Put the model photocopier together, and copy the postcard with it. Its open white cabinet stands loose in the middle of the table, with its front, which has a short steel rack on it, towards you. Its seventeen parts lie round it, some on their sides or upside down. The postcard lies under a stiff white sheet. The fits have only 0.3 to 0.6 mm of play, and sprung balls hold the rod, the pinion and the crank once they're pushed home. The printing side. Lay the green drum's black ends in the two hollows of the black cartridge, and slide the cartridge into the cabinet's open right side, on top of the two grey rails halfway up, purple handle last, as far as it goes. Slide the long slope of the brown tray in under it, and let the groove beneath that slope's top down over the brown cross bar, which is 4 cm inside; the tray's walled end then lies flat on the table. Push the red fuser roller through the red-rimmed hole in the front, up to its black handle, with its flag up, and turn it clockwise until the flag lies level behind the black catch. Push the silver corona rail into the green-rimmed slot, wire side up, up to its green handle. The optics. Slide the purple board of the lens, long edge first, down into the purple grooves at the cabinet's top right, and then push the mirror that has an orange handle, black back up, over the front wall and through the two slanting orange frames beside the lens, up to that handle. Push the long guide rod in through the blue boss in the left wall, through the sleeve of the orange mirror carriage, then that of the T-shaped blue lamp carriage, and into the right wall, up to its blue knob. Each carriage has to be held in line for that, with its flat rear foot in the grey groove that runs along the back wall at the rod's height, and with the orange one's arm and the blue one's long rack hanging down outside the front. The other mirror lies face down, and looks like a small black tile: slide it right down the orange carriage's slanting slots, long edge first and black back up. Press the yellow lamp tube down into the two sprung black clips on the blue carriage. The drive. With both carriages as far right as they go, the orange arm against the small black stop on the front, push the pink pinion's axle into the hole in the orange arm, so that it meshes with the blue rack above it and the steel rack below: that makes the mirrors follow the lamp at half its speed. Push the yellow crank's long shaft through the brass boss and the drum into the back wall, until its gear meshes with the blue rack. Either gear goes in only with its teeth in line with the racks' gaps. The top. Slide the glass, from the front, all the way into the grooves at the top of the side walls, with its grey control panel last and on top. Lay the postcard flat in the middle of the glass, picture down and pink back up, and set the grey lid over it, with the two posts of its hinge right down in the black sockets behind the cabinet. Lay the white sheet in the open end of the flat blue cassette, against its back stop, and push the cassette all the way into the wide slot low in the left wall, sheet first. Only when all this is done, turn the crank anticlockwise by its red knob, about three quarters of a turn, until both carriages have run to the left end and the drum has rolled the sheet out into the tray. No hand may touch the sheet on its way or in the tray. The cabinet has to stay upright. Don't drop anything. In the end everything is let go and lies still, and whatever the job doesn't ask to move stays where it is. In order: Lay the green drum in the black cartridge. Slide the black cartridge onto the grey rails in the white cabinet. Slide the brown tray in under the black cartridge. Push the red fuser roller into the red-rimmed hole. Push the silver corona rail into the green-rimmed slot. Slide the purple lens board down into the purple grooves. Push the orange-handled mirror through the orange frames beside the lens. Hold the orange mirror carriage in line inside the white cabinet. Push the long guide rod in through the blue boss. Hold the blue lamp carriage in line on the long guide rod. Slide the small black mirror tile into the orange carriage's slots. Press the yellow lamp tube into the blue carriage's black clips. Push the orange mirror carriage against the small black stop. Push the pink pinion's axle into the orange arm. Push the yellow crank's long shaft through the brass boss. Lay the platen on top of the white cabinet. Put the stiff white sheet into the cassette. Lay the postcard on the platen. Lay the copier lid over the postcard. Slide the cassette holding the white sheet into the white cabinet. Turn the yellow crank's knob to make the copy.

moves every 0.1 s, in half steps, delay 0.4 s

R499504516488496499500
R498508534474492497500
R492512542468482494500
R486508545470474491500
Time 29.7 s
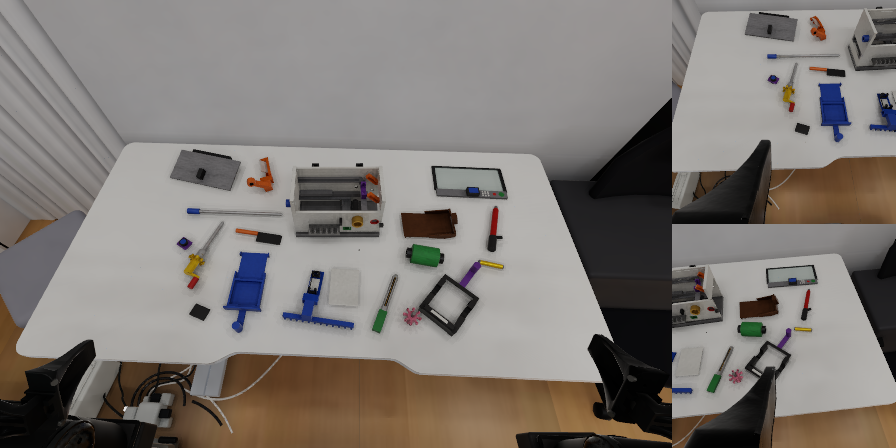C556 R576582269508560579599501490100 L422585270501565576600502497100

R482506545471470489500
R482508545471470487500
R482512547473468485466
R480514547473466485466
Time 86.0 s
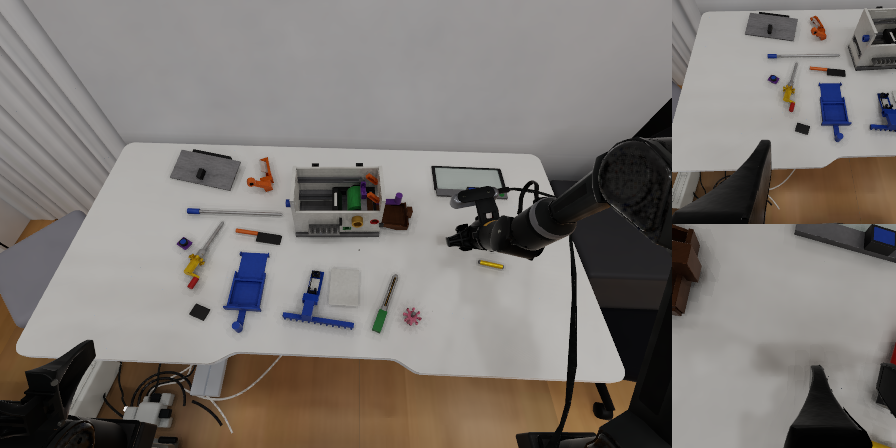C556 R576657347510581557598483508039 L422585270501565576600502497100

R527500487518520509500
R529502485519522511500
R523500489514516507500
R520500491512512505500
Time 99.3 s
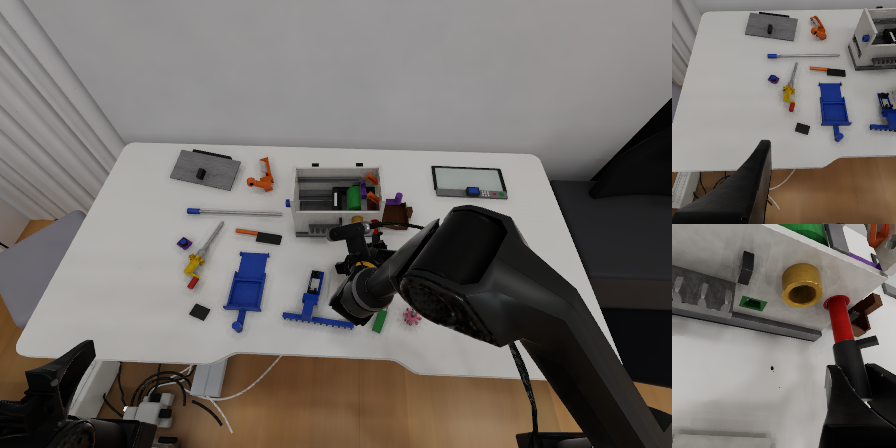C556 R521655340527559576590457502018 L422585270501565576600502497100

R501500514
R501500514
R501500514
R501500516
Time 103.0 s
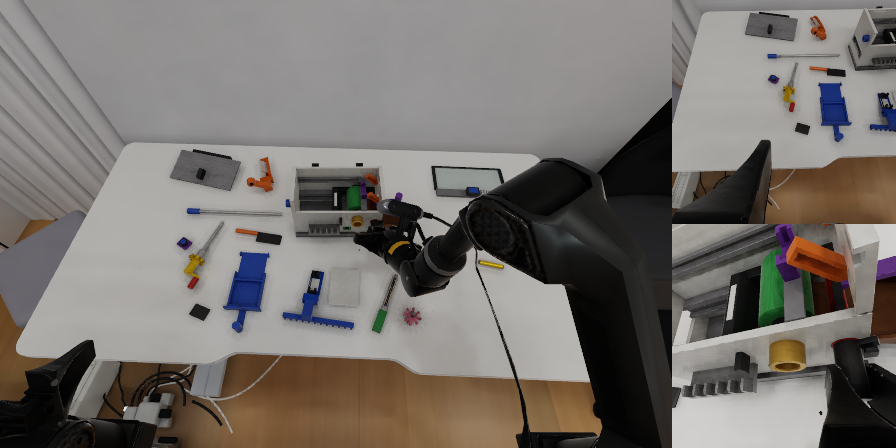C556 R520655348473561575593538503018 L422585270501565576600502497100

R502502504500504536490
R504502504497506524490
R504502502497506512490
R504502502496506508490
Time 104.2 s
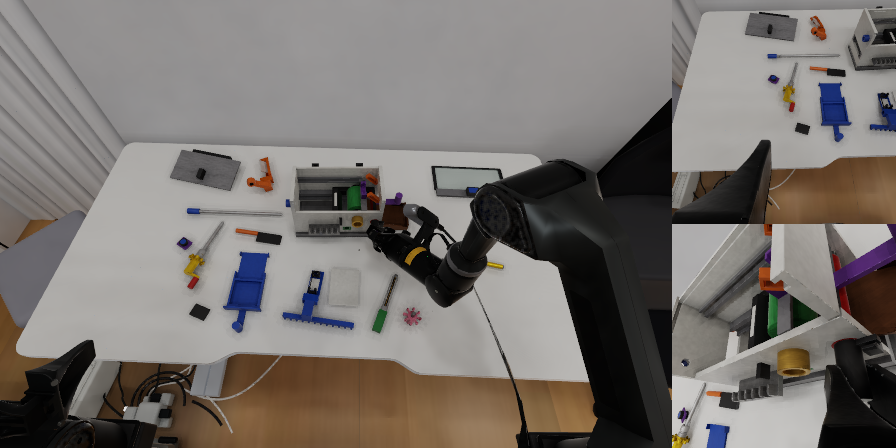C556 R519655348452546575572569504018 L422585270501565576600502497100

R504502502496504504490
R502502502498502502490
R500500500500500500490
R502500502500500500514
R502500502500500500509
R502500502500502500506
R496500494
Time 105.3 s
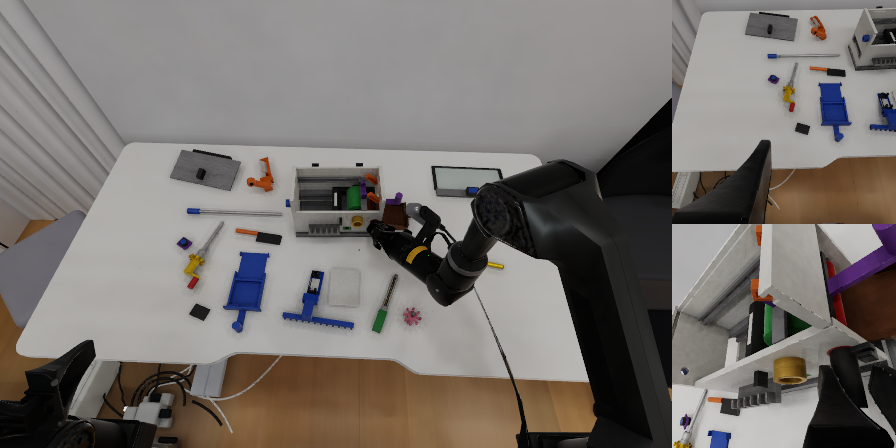C556 R520655349453545575571570503028 L422585270501565576600502497100

R511476475
R524452457
R523452435498498490500
R514464423497498482500
R507480442497498484500
R497498438497498476513
R495512432495500470513
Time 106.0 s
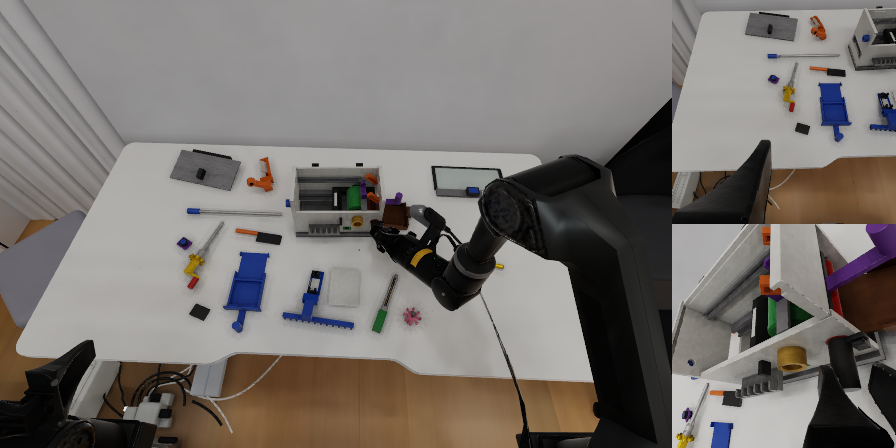C556 R522651345453547575573569502028 L422585270501565576600502497100

R495514438493500470506
R499520430490500468500
R498522424490500464500
R501520434490500468500
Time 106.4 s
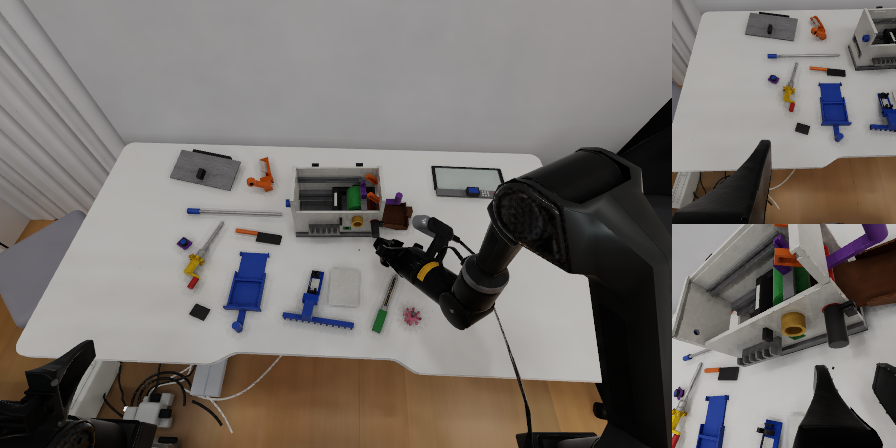C556 R523648333459554573581559502040 L422585270501565576600502497100

R501522432490500466500
R500522426488502465500
R501520432491502470500
R503520430490502468500
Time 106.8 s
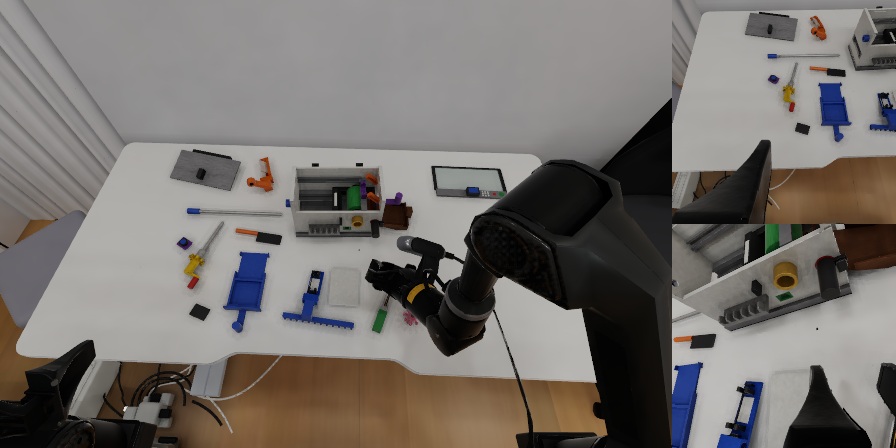C556 R522651321469564570591542501040 L422585270501565576600502497100

R503520430490502468500
R503520434491502470500
R502512456493502480500
R496510468493502486500
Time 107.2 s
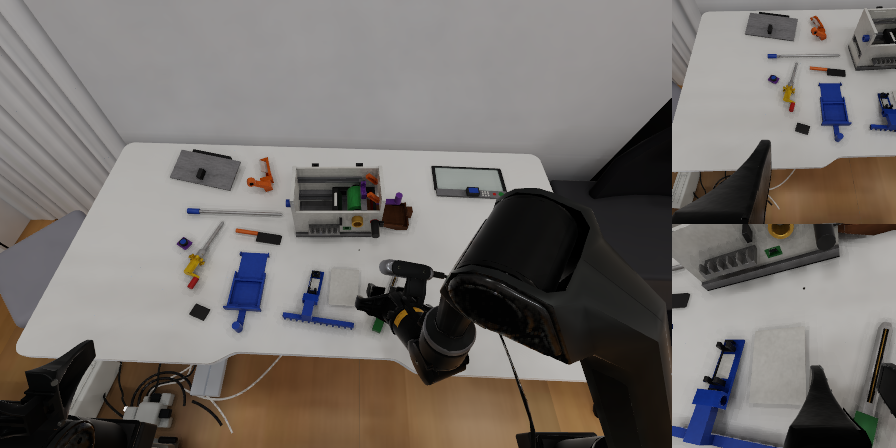C556 R521654311481571568597526500040 L422585270501565576600502497100

R495510470495500486500
R492510468495500488500
R495510470495500488500
R497510476496502490500
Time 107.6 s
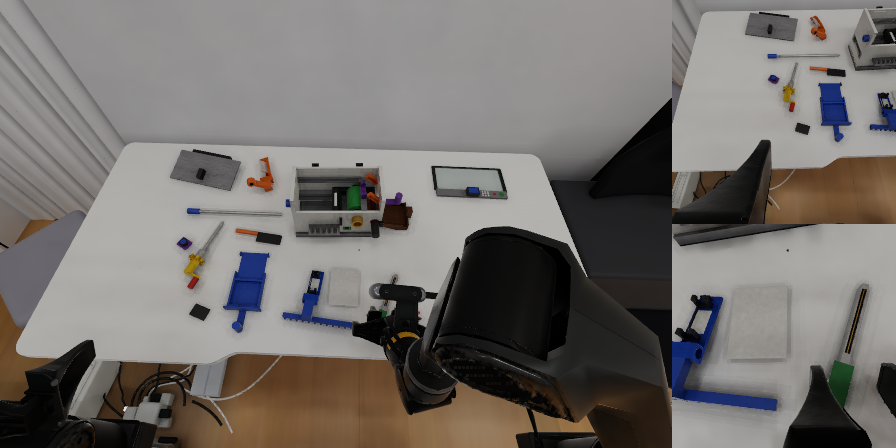C556 R522656302492575565599511499040 L422585270501565576600502497100

R497510478496500490500
R497510480496500492500
R497512480496500492500
R497512480496500492500
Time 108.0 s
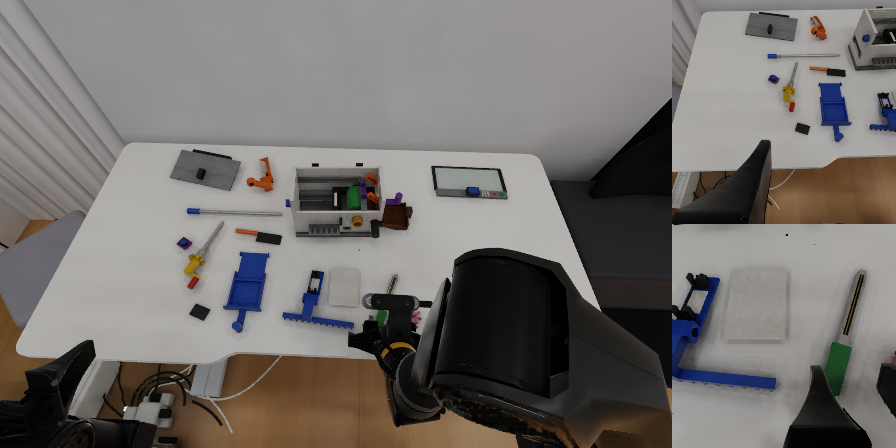C556 R521657298497577564600504500040 L422585270501565576600502497100

R497510484496500494500
R498508490
R498506494
R498506496
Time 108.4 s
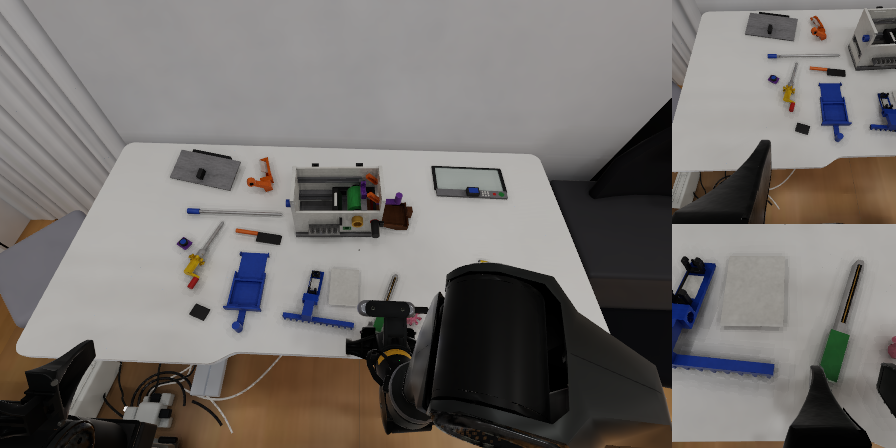C556 R521658295501577563600500500040 L422585270501565576600502497100

R498506496
R498506496
R498504498
R498502498
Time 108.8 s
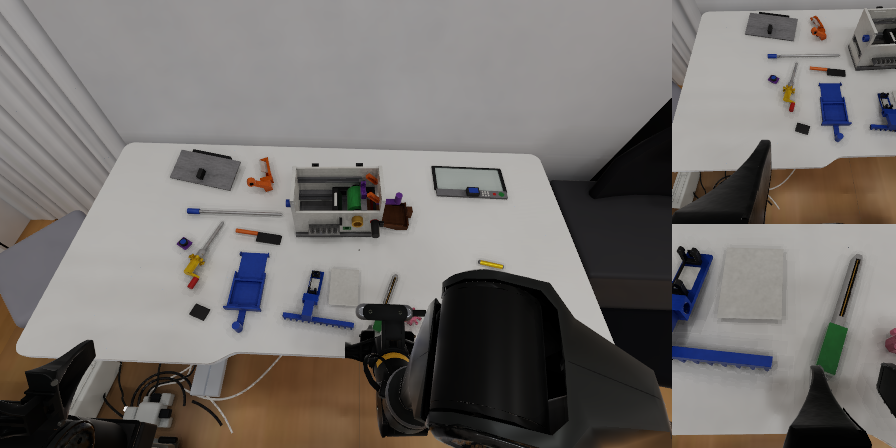C556 R521658294502578563600497500040 L422585270501565576600502497100

hold
hold
hold
R498514508
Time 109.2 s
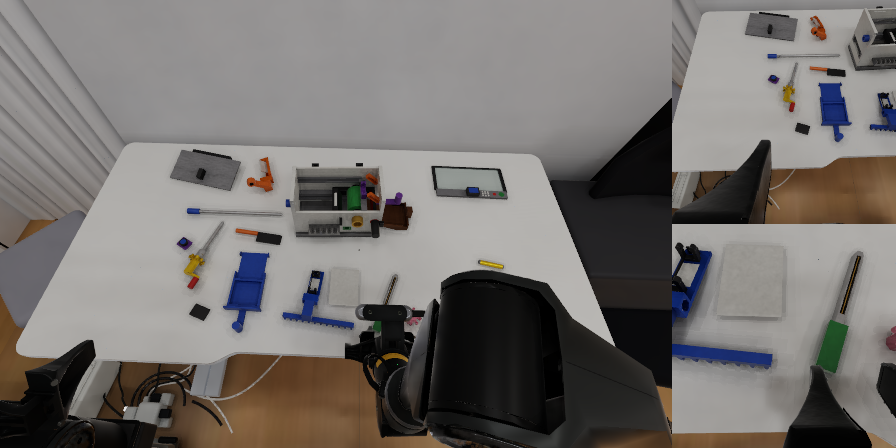C556 R521658294502578562600497500040 L422585270501565576600502497100

R497526514
R497530516502500502500
R497522516
R499516518
R499510518
R499510518
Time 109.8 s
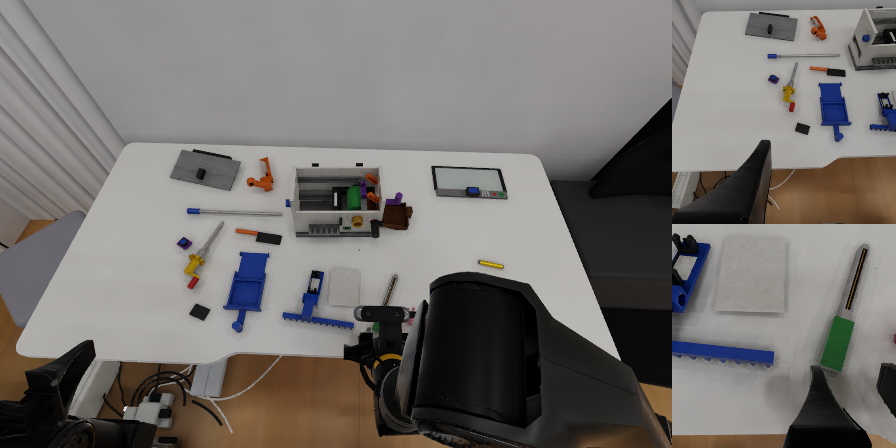C556 R521661294503579561600497500040 L422585270501565576600502497100

R499510518
R499510518
R499508518
R499504516
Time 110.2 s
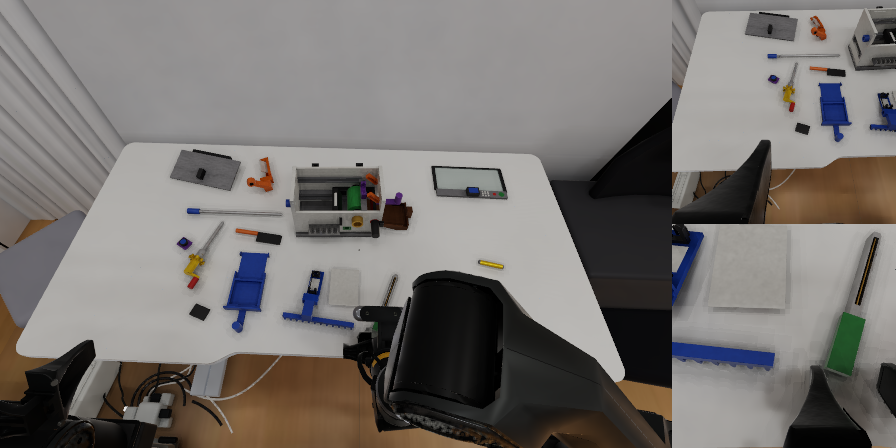C556 R521665295502579561600497500040 L422585270501565576600502497100

R499500512
R502500510
R502500508
R502500508
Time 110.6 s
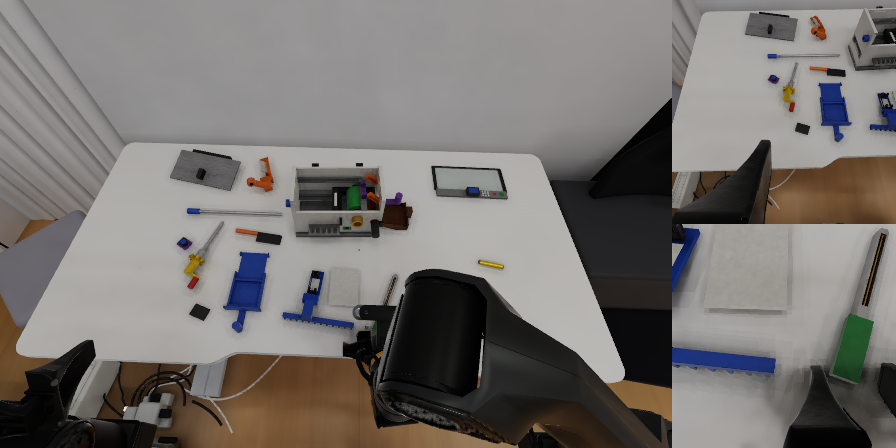C556 R520667296502579562600498500040 L422585270501565576600502497100

R502500506
R502500506
hold
hold
R502500500500500500460
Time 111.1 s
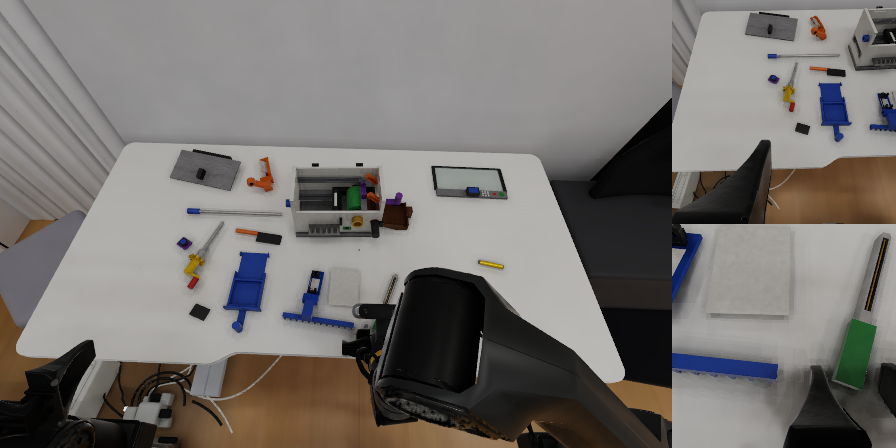C556 R520667297502578562600498500040 L422585270501565576600502497100

R502500500500500500460
R502500498500500500476
R500500498500500500483
R500500498500500500483
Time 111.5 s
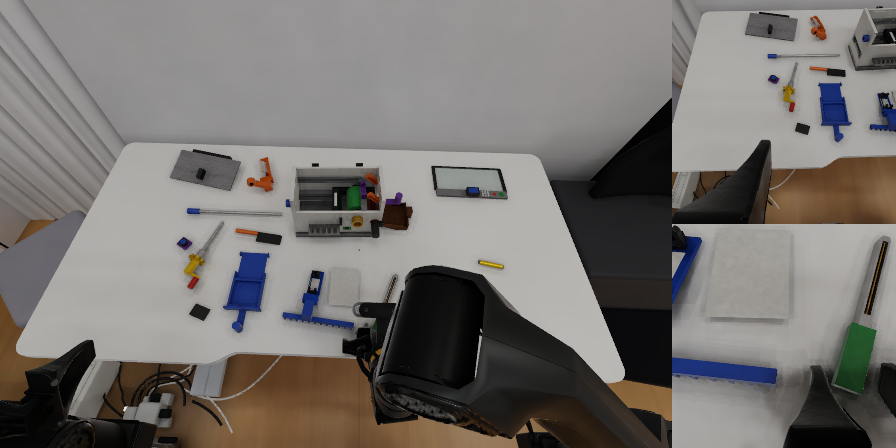C556 R520667298501578563600498500032 L422585270501565576600502497100

R500500498500500500484
hold
hold
hold
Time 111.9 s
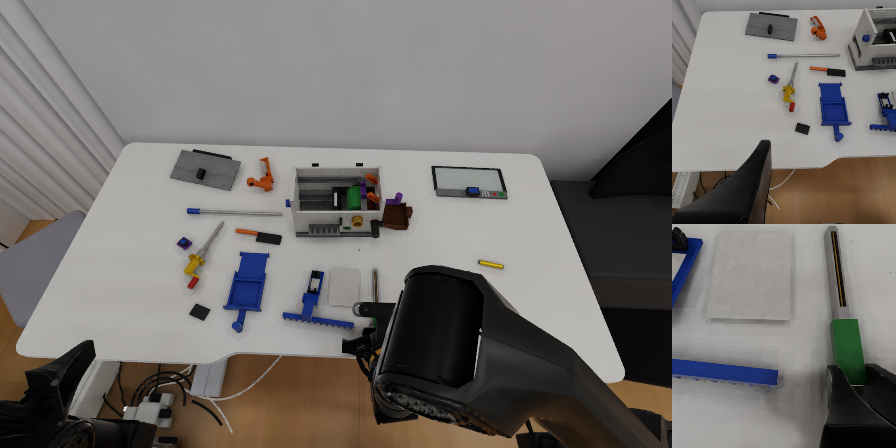C556 R520667298501578563600498500017 L422585270501565576600502497100

hold
R498472502
R496444504
R477444523
R462460542502498498490
R462478542
R456484548502496502490
R456488544
R458492542
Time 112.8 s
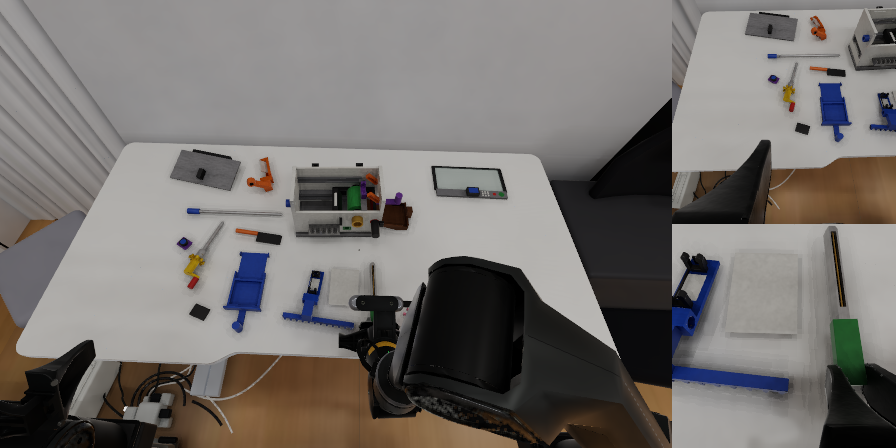C556 R517661301501578563600498500017 L422585270501565576600502497100

R466494534502498500490
R477498525
R487500521
R489502521
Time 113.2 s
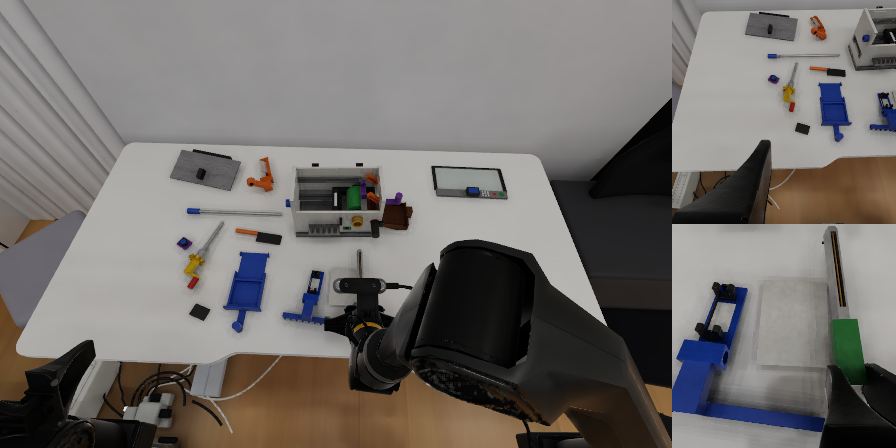C556 R511660307500577564600499502017 L422585270501565576600502497100

R491502520
R491502520
R491500518
R491500518500498502490
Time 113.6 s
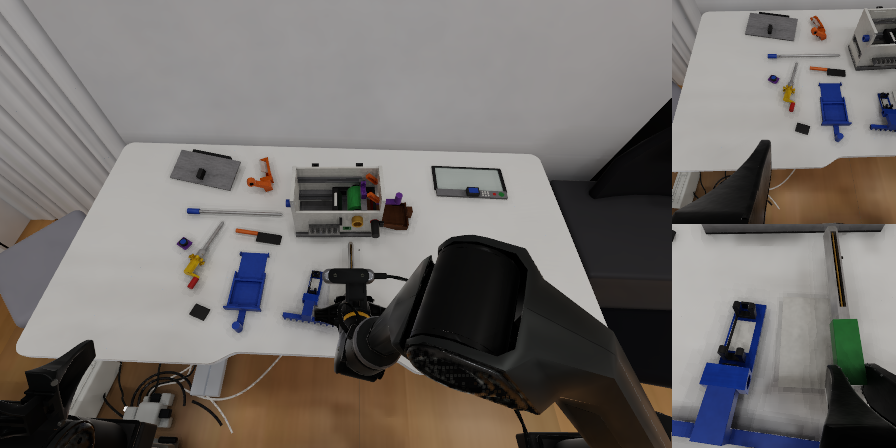C556 R507660311500577564600498502017 L422585270501565576600502497100

R493500516
R494498510
R492496506
R492496504
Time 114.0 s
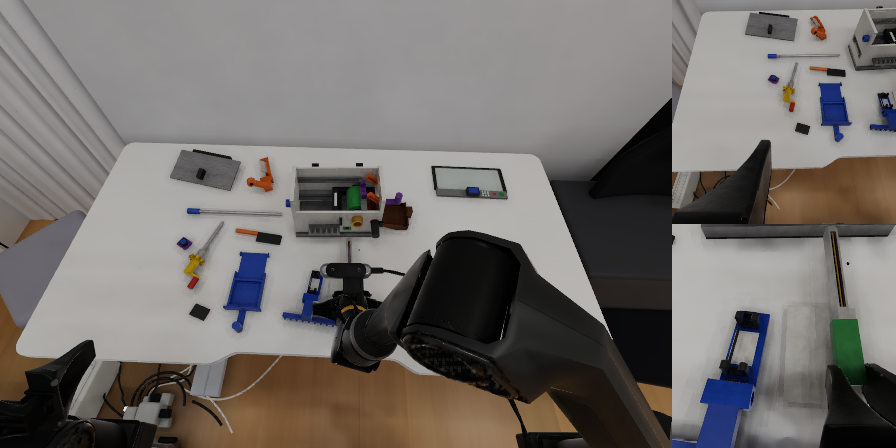C556 R506661314500577564600498502017 L422585270501565576600502497100

R492496504
R492496504
R494496504
R496496502
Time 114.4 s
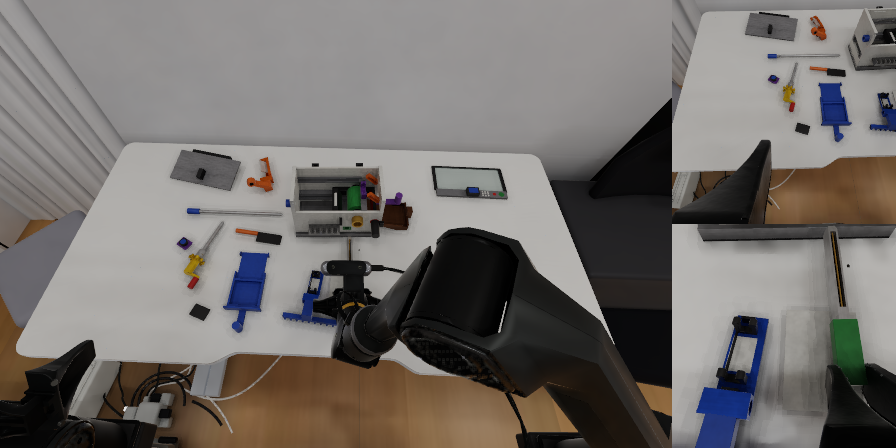C556 R506662315500577564600498502017 L422585270501565576600502497100

R498496500
hold
hold
hold
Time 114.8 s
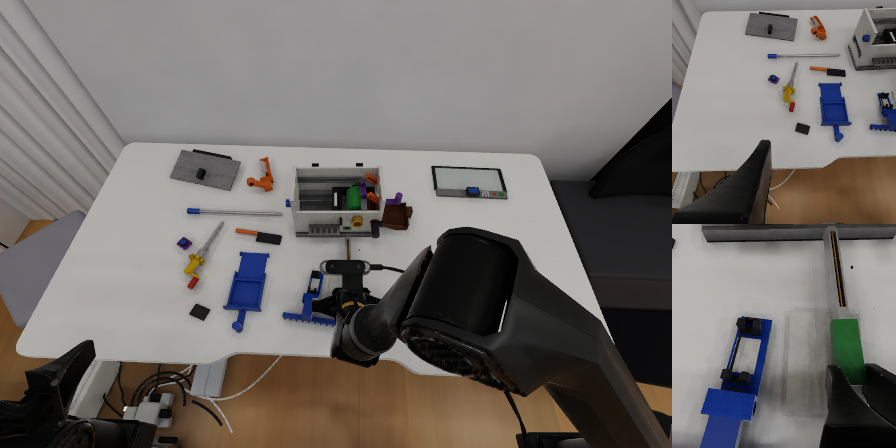C556 R506662315499577564600499503017 L422585270501565576600502497100

hold
R498496508
R499496512
R499496516
R499496518
R497496520
R497496516
R498498510
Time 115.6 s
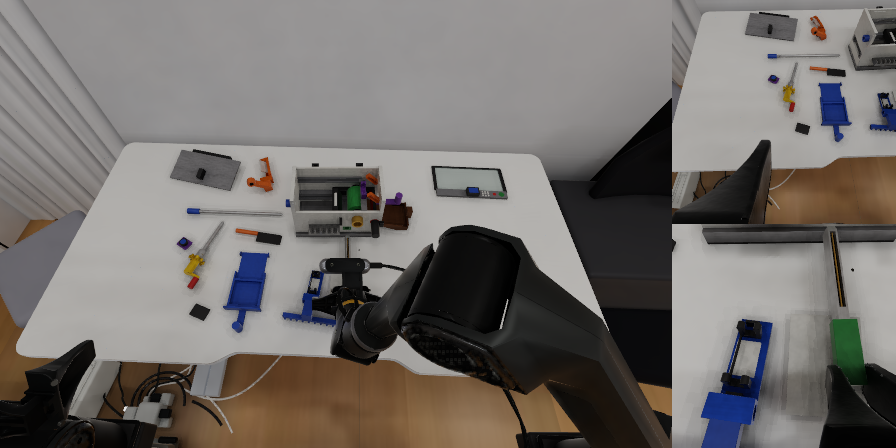C556 R506661316499577564600499503017 L422585270501565576600502497100

R498500504
R498500502
hold
hold
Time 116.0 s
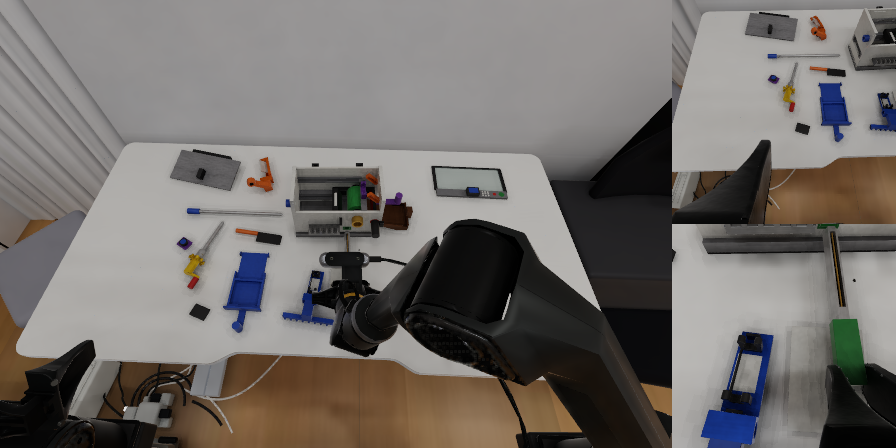C556 R505661319499577564600499503017 L422585270501565576600502497100

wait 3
R502500504
R504498508
R503498512
R501498514
R497498514
R499500514
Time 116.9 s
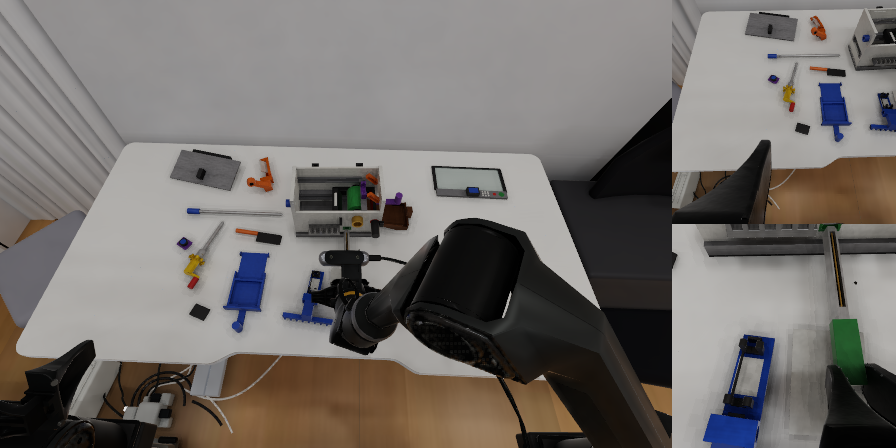C556 R505661320499577564600499503017 L422585270501565576600502497100

R498500508
R500500506
hold
hold
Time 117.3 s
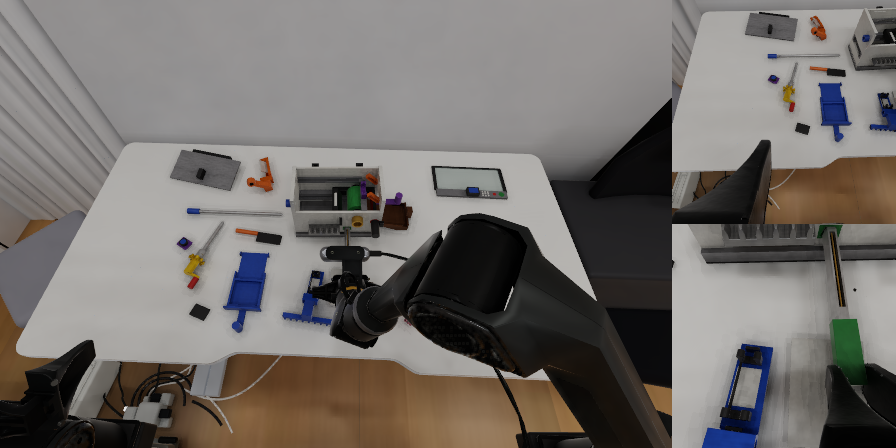C556 R505661322499577563600499503017 L422585270501565576600502497100

R500500508
R501500514
R501500514
R501498516
R501498516
R501498514
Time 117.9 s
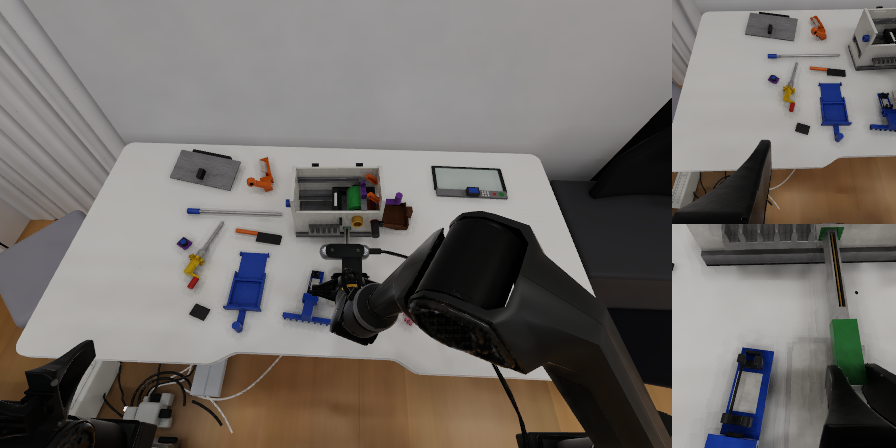C556 R505661323499577563600500503018 L422585270501565576600502497100

R500500510
R500500506
hold
hold
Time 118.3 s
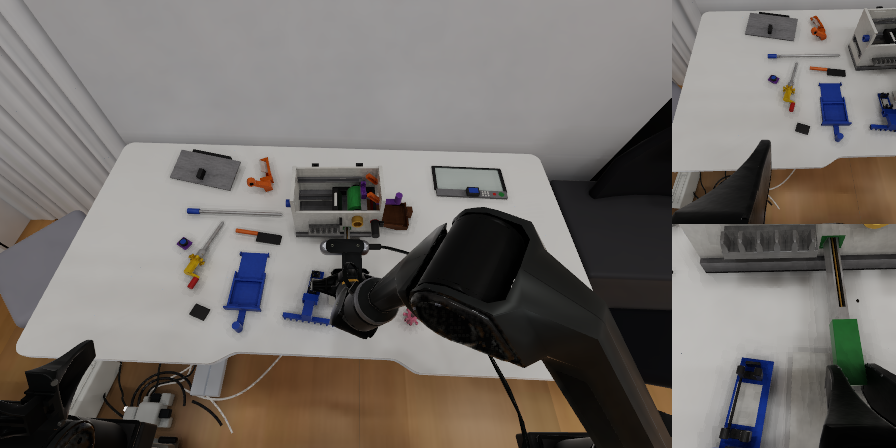C556 R505661325499578563600499503018 L422585270501565576600502497100

hold
R501498522
R500498542
R501498554
R501498556
R500498536
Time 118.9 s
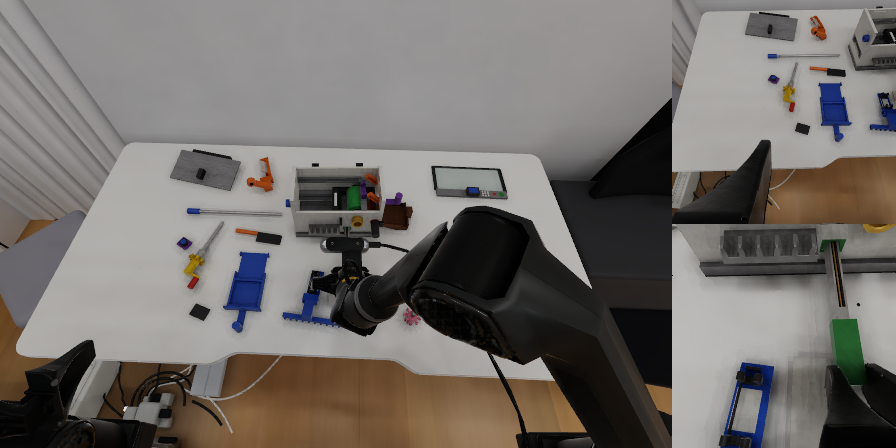C556 R505661326499577563600500503018 L422585270501565576600502497100

R499498530
R499498530
R500498534
R499498528
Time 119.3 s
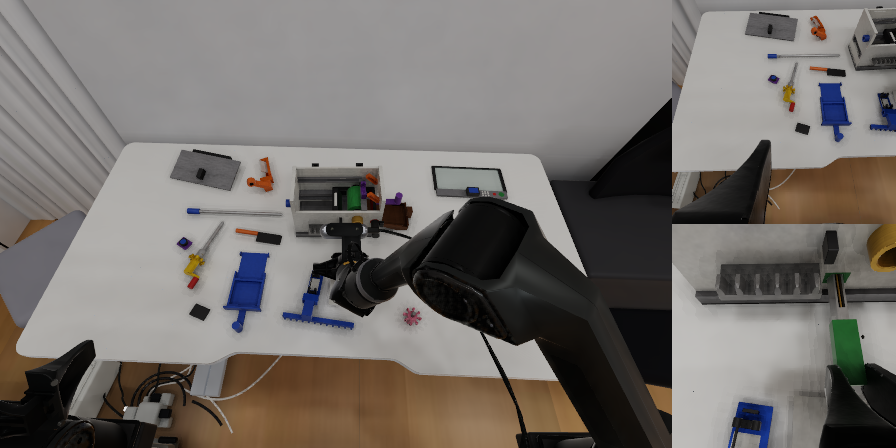C556 R505661335499577564600499504018 L422585270501565576600502497100

R499498522
R499498520
R499498516
R499498514
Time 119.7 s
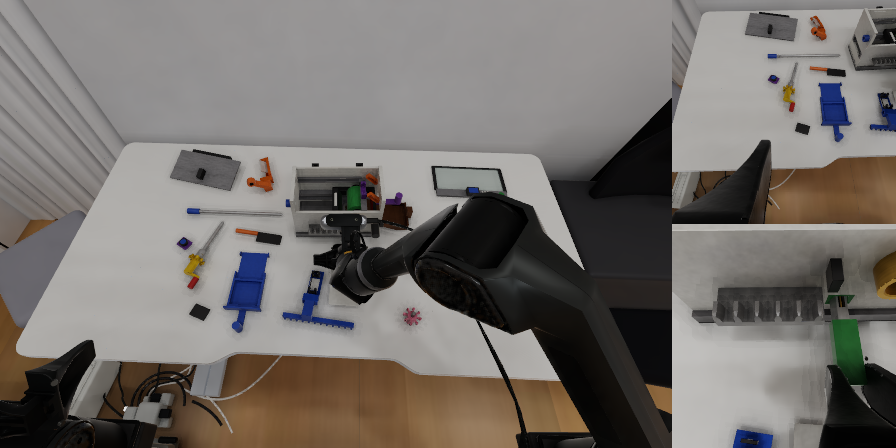C556 R505661340499577564600499504018 L422585270501565576600502497100

R499498514
R499498516
R498500510
R498498508
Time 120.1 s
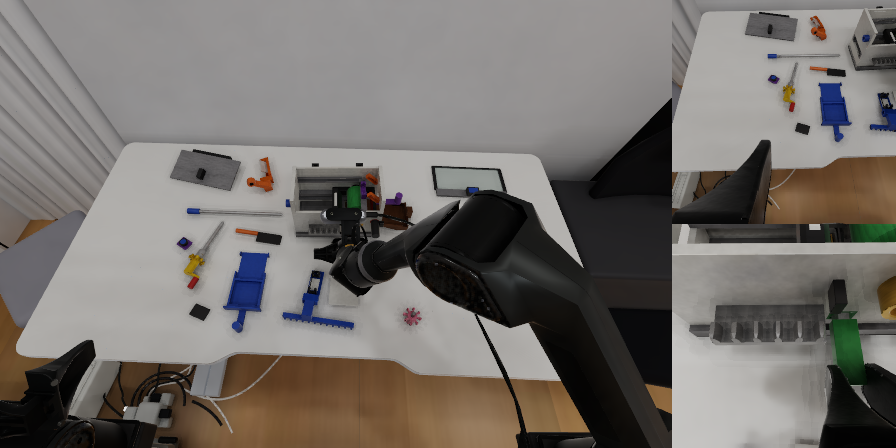C556 R505661342499577564600499504018 L422585270501565576600502497100

R498498508
R498498508
R498498508
R498498508
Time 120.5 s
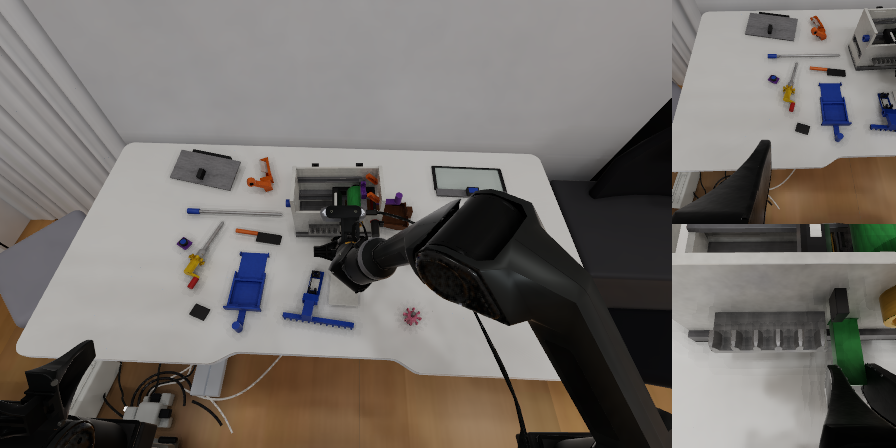C556 R505661343499577564600498504018 L422585270501565576600502497100

R498498506
R498498506
R498498506
R498498506
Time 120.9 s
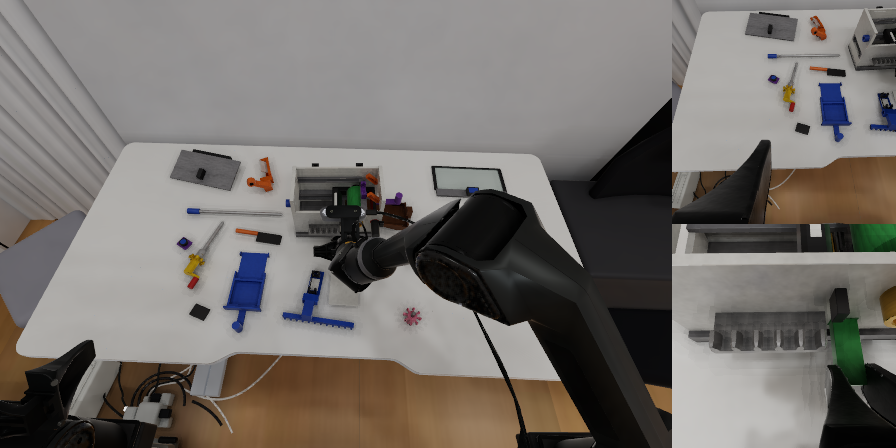C556 R505661343499577563600499503018 L422585270501565576600502497100

R498498506
R498498506
R500498506
R500498504 L501504522496502502500
R500500500 L500508544492504504500
R500500500500500500514 L495526564497510514500
R500500502500500500509 L489542571503516522500
R500500500500500500506 L487544563505516524500
R502504492 L485548561501512528460
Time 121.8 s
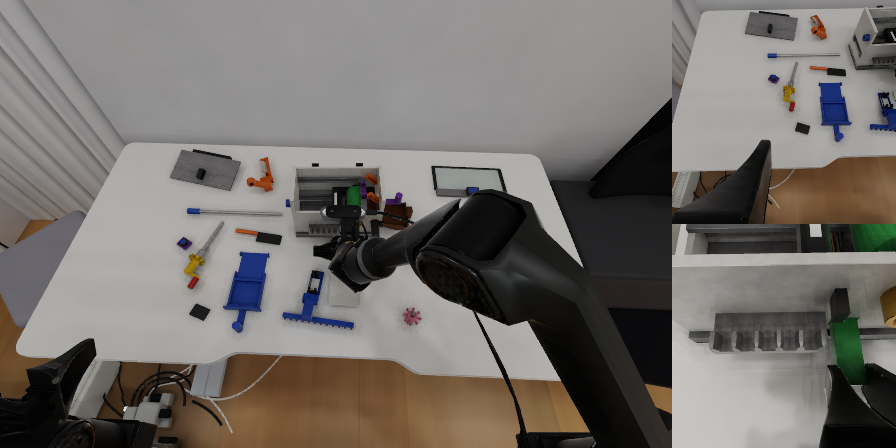C556 R505661343499578563600499503018 L422586272501567574600503496100

R501506488 L483552563496508532460
R501506488 L488542551495508526467
R503480476 L488542551491508526487
R504452464 L484546553485506531500
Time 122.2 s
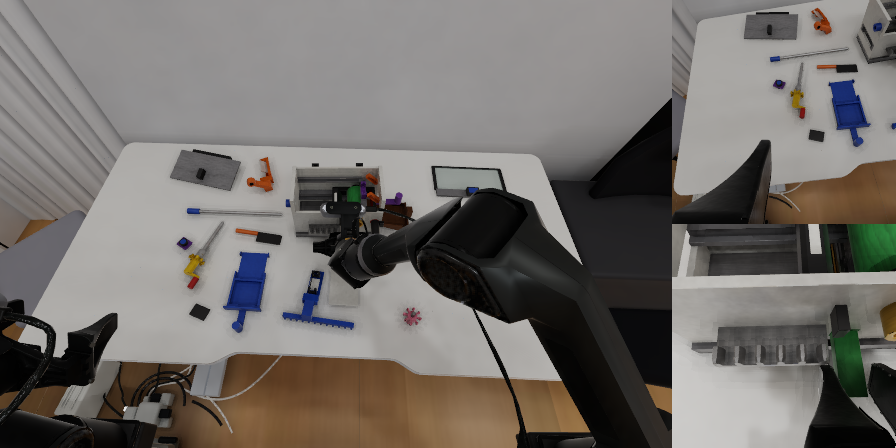C556 R505660345499577564600500503027 L420592282499567574598514488093

R503456470 L488536539487504523500
R515448475498498504500 L488538543485504521500
R537446474494496506500 L488548549481506523500
R535454478494496506500 L490544545483506519500
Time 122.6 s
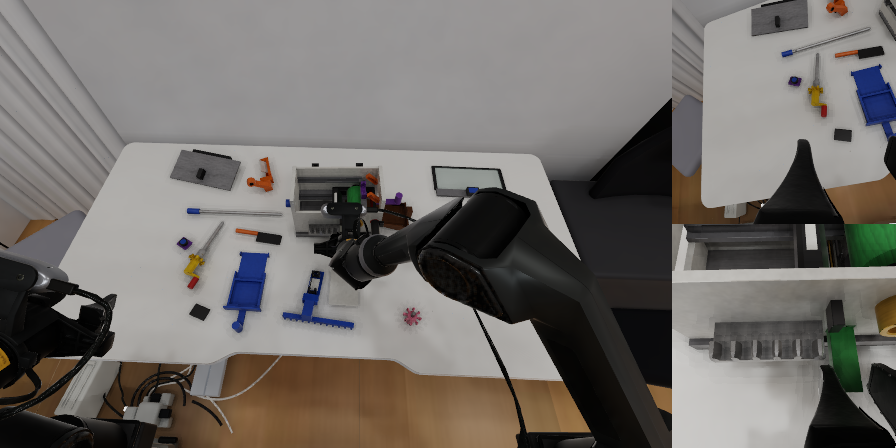C556 R506658343499577563600499503027 L417601291489571569593531482053

R547460488490496510500 L488546549485506513500
R560464491489494513500 L486552553484506509500
R572466493485494515500 L487556563484508505500
R548476494489496513500 L494534548492506502500
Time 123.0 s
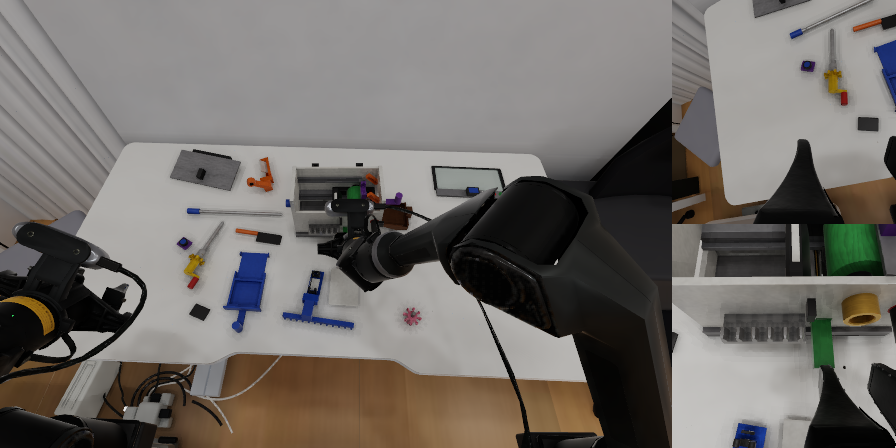C556 R509649339496578562600501505027 L415608298481576562588542475053

R548476492488496511500 L494534550494508494500
R556472489488498511500 L491544555492506490500
R568466489484498511500 L489554565491508486500
R550476494488500509500 L494540546493506488500
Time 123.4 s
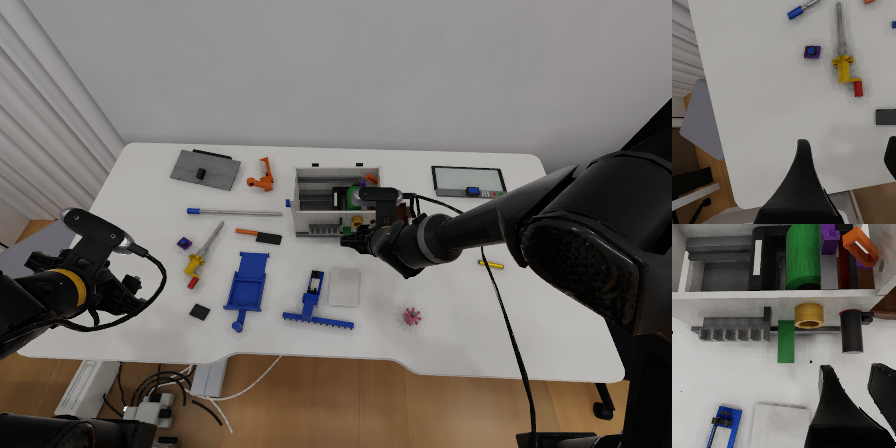C556 R520644339489582557599508507027 L412617306479582554584543468053

R550476492490498506500 L494538546499510488500
R558474489490498508500 L490546553501510486500
R568468489488498509500 L489556563501512484500
R550476492492498506500 L494538546503510488500
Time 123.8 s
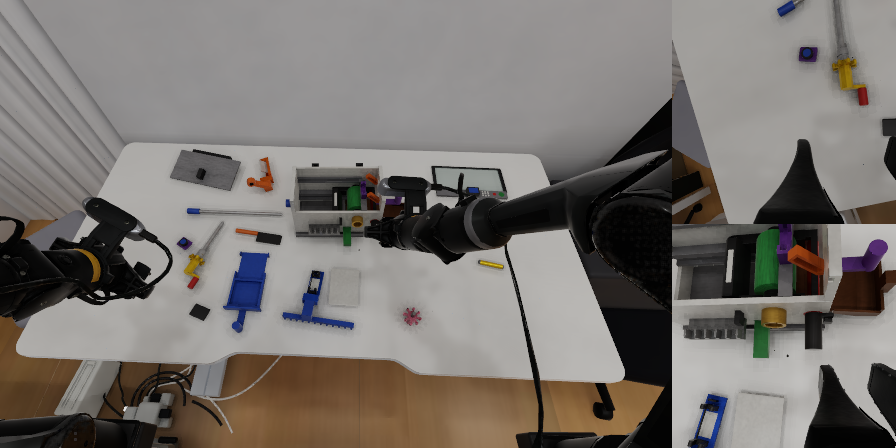C556 R528639338485584552599513507027 L410624313485586549586537463053

R548476490492498508500 L492540546505508484500
R557474487492498510500 L490548551507508480500
R569468487493500512500 L489558559507510476500
R574464488493500512500 L491560559509512474500
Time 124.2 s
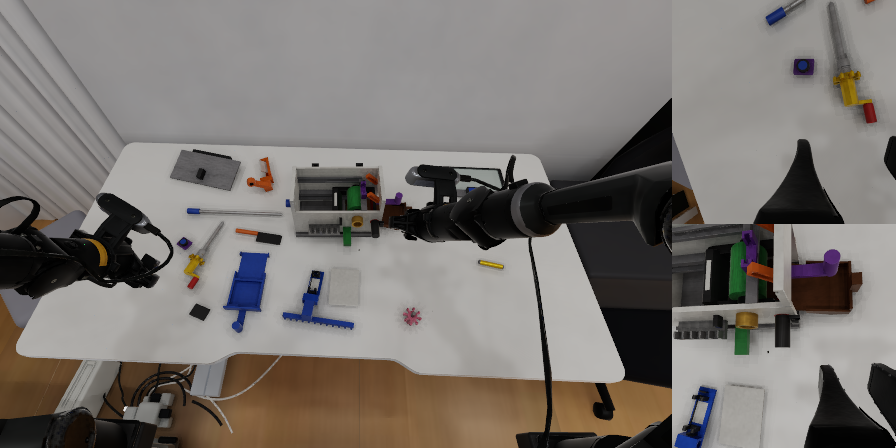C556 R537635338481586548598518505027 L409632320494587549586529458053

R572464489492502510500 L493558556509512472500
R565466487492500508500 L496554550509510472500
R544476490494500506500 L500536534507506478500
R534478494494498502500 L499530526505506482500
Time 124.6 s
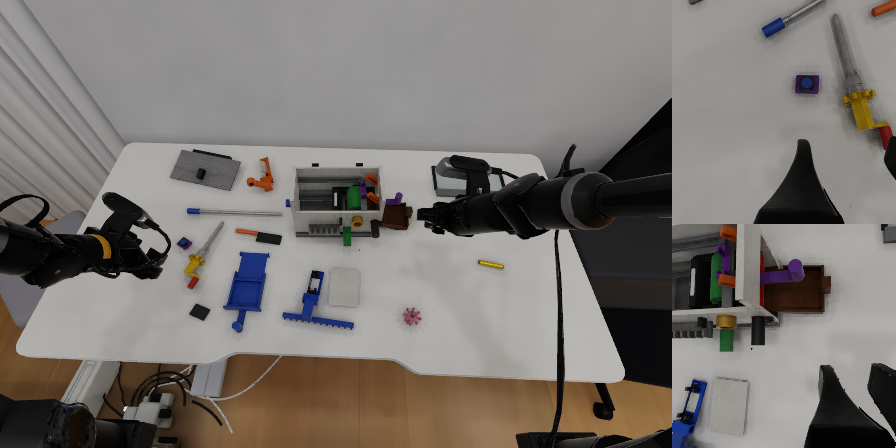C556 R550629338477586545597524504027 L406643330508586551587519454053

R530476499 L499530522505504484500
R532474500496500500500 L499530520503504486500
R528476501 L499526518503504486500
R522480501498500500500 L499520514503502488500
